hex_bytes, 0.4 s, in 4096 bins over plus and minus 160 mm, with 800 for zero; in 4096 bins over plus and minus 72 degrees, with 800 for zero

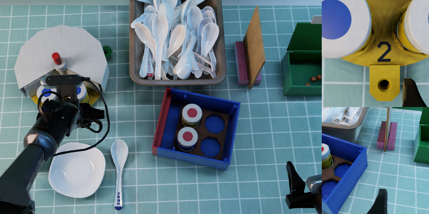R 292 843 176, -17 47 87, 98 0 20, 70. L -199 979 325, -3 94 33, 100 1 6, 26. Camera 1034, 0 94 33, 100 0 0

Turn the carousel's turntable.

8008008008008008004B58027FD7F37FD8037FBFFF
